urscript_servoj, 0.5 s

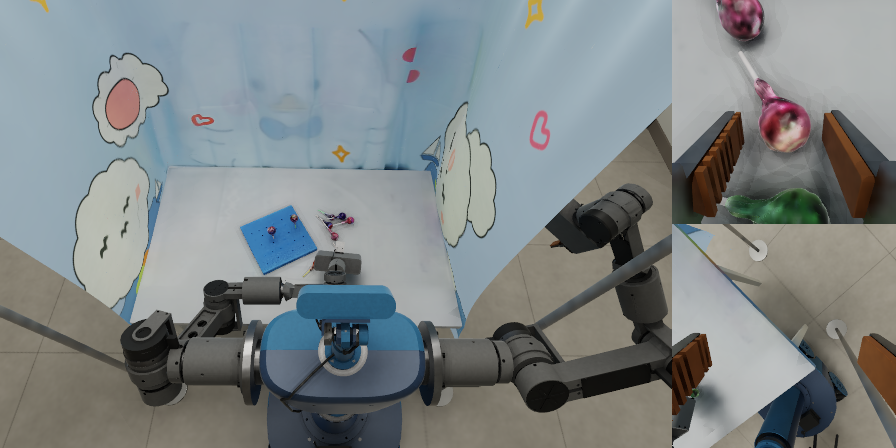R joints 54 19 -100 -70 -121 -100, 300 -494 382, 30 1 -95, -67 -71 -22, 68. L joints 28 108 -71 -25 85 -85, 404 -9 33, 60 -7 -80, -11 -99 0, 37. Camera -174 26 1229, 50 -2 -86, 0 -100 2
servoj([0.9443, 0.3359, -1.7468, -1.2145, -2.1098, -1.7430]) # right
rq_move(0) # right
servoj([0.4872, 1.8786, -1.2459, -0.4415, 1.4899, -1.4812]) # left
rq_move(117) # left

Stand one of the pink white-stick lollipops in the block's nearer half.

servoj([0.5278, 1.8927, -1.1947, -0.3977, 1.4588, -1.4599]) # left
rq_move(118) # left
